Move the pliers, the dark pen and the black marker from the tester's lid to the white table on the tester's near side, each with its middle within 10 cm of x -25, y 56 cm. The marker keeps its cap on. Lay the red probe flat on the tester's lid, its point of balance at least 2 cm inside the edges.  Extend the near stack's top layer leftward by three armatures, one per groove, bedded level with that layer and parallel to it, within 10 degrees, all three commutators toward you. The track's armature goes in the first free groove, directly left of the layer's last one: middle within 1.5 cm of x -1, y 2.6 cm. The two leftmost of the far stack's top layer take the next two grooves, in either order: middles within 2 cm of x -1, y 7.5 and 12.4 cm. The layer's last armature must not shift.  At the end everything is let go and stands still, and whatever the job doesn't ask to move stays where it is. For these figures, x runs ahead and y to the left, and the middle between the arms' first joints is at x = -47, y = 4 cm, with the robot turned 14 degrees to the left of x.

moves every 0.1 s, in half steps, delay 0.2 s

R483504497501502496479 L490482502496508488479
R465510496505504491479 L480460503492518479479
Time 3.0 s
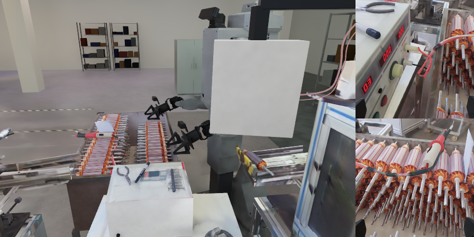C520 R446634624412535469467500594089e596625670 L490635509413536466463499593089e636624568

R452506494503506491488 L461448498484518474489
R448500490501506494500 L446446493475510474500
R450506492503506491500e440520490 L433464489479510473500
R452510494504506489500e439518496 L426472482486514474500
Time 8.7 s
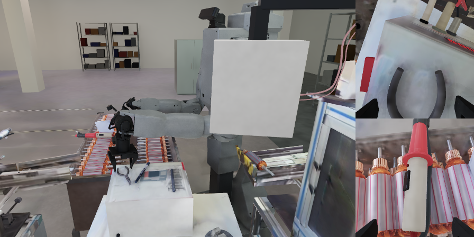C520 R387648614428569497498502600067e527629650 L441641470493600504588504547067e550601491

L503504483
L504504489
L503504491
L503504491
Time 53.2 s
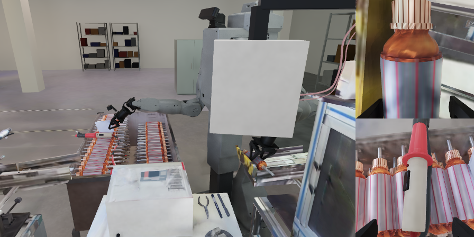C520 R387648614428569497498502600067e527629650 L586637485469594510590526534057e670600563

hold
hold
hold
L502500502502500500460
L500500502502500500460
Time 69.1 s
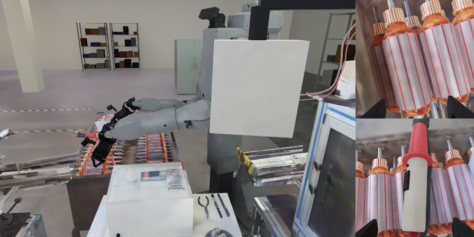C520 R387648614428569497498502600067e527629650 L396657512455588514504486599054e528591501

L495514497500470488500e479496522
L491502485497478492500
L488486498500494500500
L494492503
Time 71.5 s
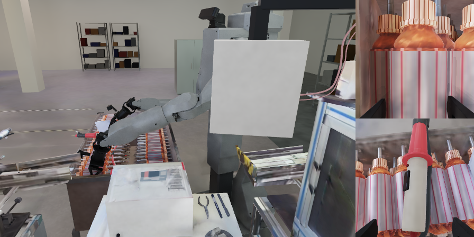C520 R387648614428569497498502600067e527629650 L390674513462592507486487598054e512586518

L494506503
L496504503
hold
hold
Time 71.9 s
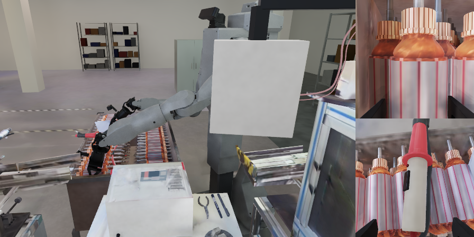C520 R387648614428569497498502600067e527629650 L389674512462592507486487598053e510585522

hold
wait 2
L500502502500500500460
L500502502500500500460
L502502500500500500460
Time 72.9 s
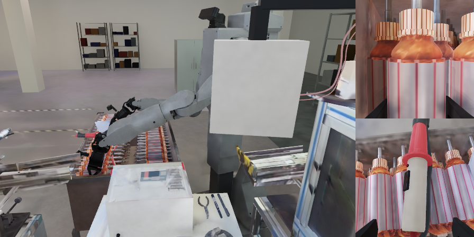C520 R387648614428569497498502600067e527629650 L389674513462592507486487598047e510584522

L502504498
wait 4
L504492497
L504482497
L503466495499500506490
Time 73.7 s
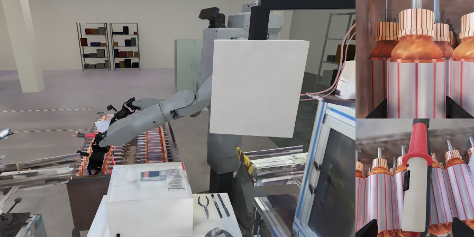C520 R387648614428569497498502600067e527629650 L389674513462592506486487598047e512586520

L500448490496498513490
L480436489491498522490
L453422486489498530490
L425416478483498531490
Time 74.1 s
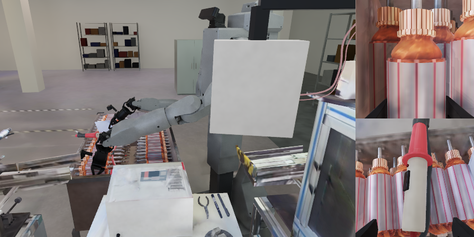C520 R387648614428569497498502600067e527629650 L394673513459591504486489598047e517589514

L410414485485498529490
L413402490486498523490
L419388501487500518490
L434374505490504516490
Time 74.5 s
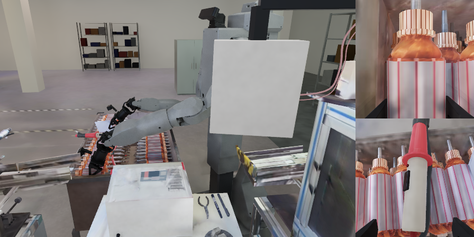C520 R387648614428569497498502600067e527629650 L387670510450586493485499599047e518590512

L445368501492506513490
L457368507494518513490e493450446
L466372504494528511490e497442434
L473374494490532512490
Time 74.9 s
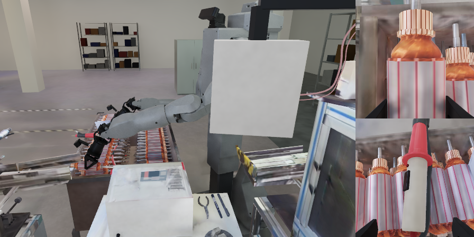C520 R387648614428569497498502600067e527629650 L383659514448585493492504600047e517586510

L470370489488532514490
L465390488492520513490
L462410490498506512490
L460428492498498512490
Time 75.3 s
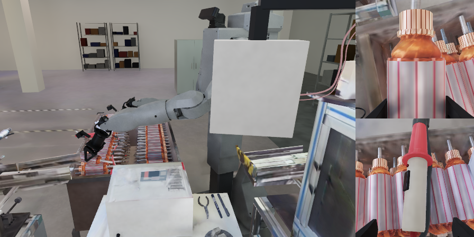C520 R387648614428569497498502600067e527629650 L386650514449586501513507599047e518581501

L464436504502500512490
L464436504500500512490
L464436502500500512490
L468442501500500512490
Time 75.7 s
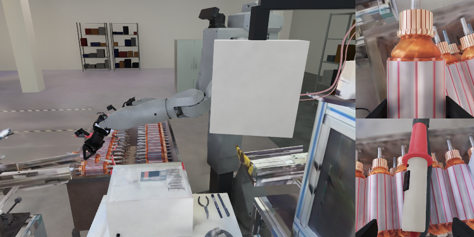C520 R387648614428569497498502600067e527629650 L385649513448585499512508599047e518578500

L476456500499500508490
L488478500
hold
L506512499
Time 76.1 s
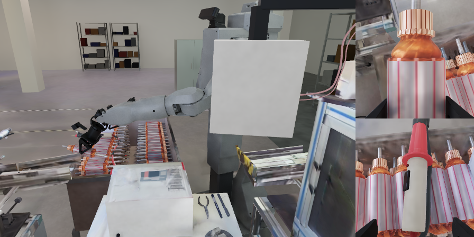C520 R387648614428569497498502600067e527629650 L380640514443582499512509599047e517577499

L506512499
L504508497
hold
hold
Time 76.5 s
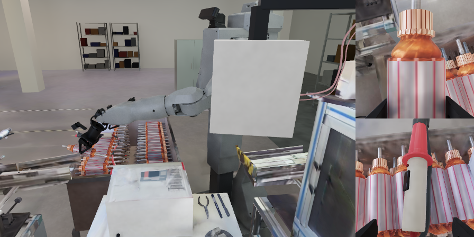C520 R387648614428569497498502600067e527629650 L381642514444583499512509599047e517577499

L498496500
L498496500
L518498521496516501490
L537500540492532499490
L550502555494542499490
L550500542490538500490
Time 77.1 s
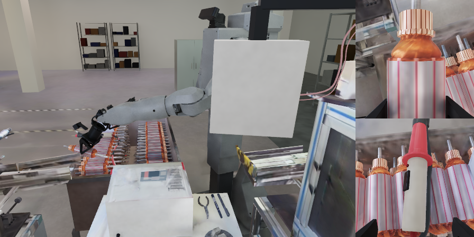C520 R387648614428569497498502600067e527629650 L384642518444583503523512597047e519576497

L544494533488536504490
L540488532490536504490e515462457
L540488536490538504490e512460462
L541488538488538504490
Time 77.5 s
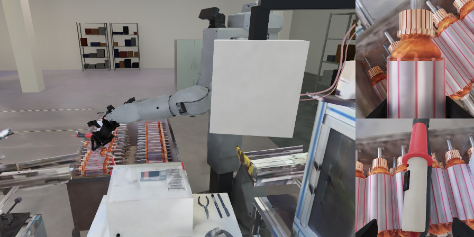C520 R387648614428569497498502600067e527629650 L395645529447584514549517585047e523572489

L537488542490536504490
L540492548492536501490
L541496550492538501490
L540496548492538501490e511504492
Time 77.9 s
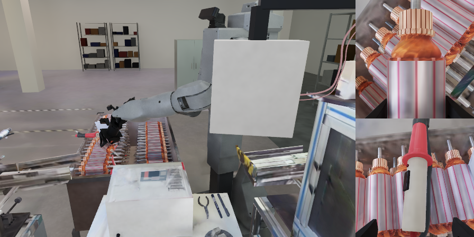C520 R387648614428569497498502600067e527629650 L404645539452585522571523567047e525567484

L540498546490536500490e510514498
L539504550492532501490
L549516551491534497490
L550514555489536496490
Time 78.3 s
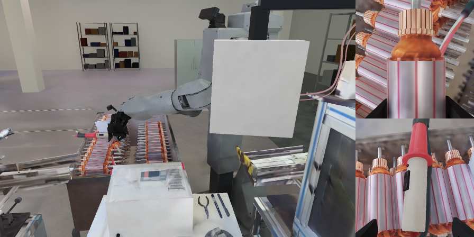C520 R387648614428569497498502600067e527629650 L412643550458586528586528543047e525566483

L539504554490536500490e500518510
L528494558490536504490e502530514
L530504558496534503490
L551526550495536495490
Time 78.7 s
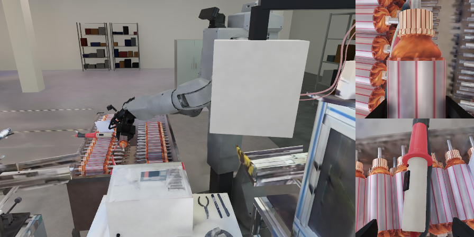C520 R387648614428569497498502600067e527629650 L420644560467589531594530516047e524565483

L554534544495538495490e504526512
L541524538496538499490e510536512
L530520536500534502490
L540526534500534498490
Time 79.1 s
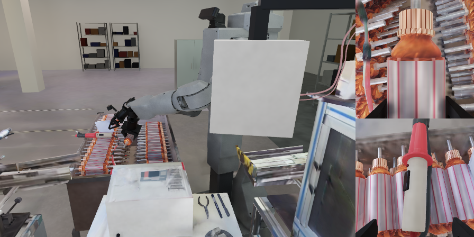C520 R387648614428569497498502600067e527629650 L429649568478591535595528486047e524568485

L544532531499536496490e506532513
L539528528500536498490e511542516
L535530529504534499490
L543538525501536496490
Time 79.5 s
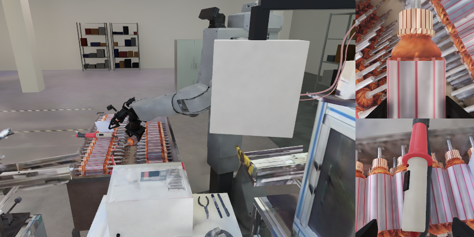C520 R387648614428569497498502600067e527629650 L436652573489592538587528459047e524572488

L544540523501536492490e504534522
L538534522501534494490e506542525
L535532525505532495490
L545540525503536493490
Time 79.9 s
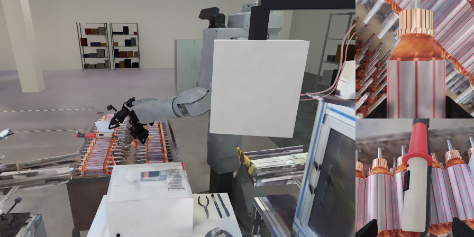C520 R387648614428569497498502600067e527629650 L443658575502592538573525436047e524577491

L546542523501536492490e503536528
L540540524501536494490e505542532
L541542528505534493490
L549548528505536491490
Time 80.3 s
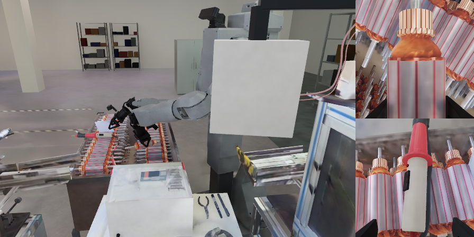C520 R387648614428569497498502600067e527629650 L449664577514593535552523418047e524581495

L551554526501536492490
L547556527501534494490e505544540
L545562529501532494490e512554545
L552572532505526491490
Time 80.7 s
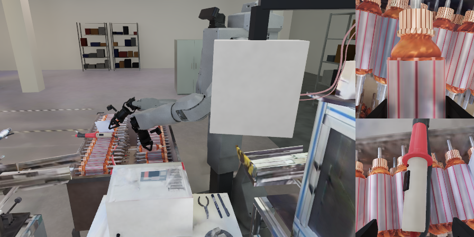C520 R387648614428569497498502600067e527629650 L456672578526593527527520406047e523585500

L550578530503516491490
L539568528503504493490
L526554522503498493490
L517532519505498495490
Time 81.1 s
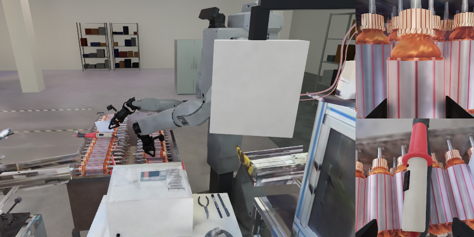C520 R387648614428569497498502600067e527629650 L462684581531592522513519403047e524592506

L517528517503498495490
L519528519505496495490
L520532521505496495490e515526518
L524532522503496495490e515526516
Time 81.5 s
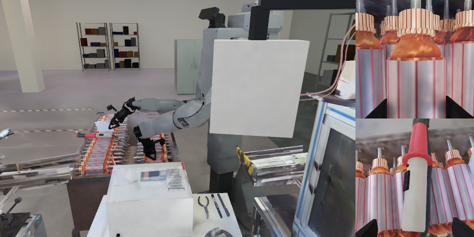C520 R387648614428569497498502600067e527629650 L462688581532592522512519403047e525594509

L524530522503496495490
L524526520503496495490
L520524521505496495490
L519524519503496495490
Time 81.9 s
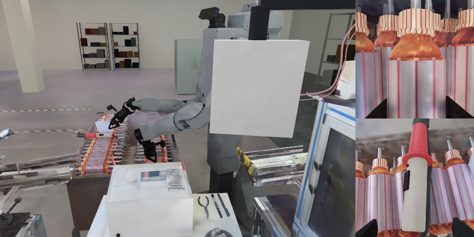C520 R387648614428569497498502600067e527629650 L463692581532592523513520403047e526597511

L519522517
L521520515
L522520512503496495490
L522520512
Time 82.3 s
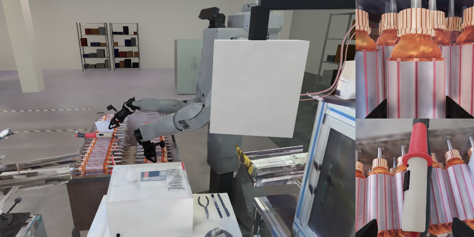C520 R387648614428569497498502600067e527629650 L463693582532592523512520403047e526597512

L520518509
L516514501
L512510496
L507508493
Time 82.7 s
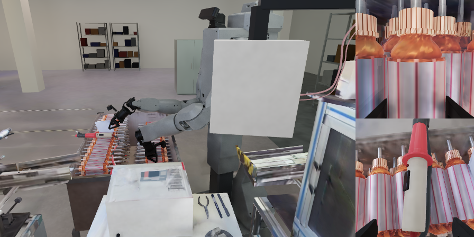C520 R387648614428569497498502600067e527629650 L464694585533591526514522404047e526598513

L505506495
L505506495
L503504495498500500514
L501504496498500500507
L501502496498500500506
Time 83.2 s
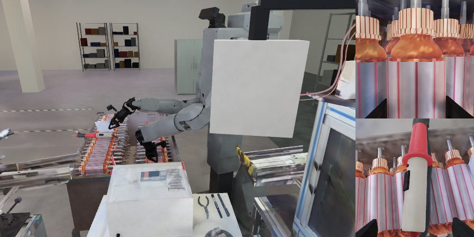C520 R387648614428569497498502600067e527629650 L465694585533591526514523404047e526598513

hold
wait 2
L498490498
L493480495
L486460490
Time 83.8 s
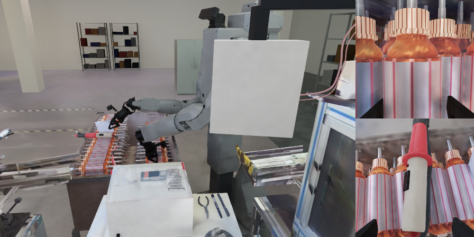C520 R387648614428569497498502600067e527629650 L465694584532591525514522403053e526598512

L477444484
L465426463499490496500
L459412450499482492500
L458418440500472490500
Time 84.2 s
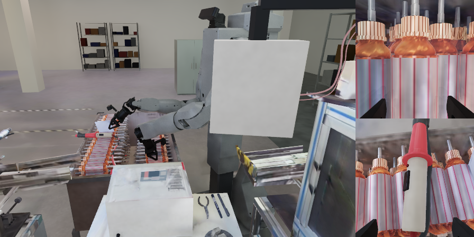C520 R387648614428569497498502600067e527629650 L463685583535590527516522404053e525594508

L461430436500468488500
L472442440499468484500
L476446443501468484500
L484468466501480492500e509494482
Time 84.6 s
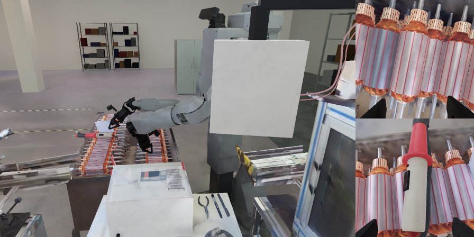C520 R387648614428569497498502600067e527629650 L456669573537586535538521410053e524587501

L490490479500494498500e507504495
L501504496
L511510506
L507506505
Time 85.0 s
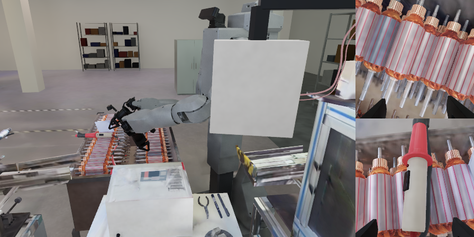C520 R387648614428569497498502600067e527629650 L453665567536585539547519414053e525585498

L501500504
hold
hold
hold
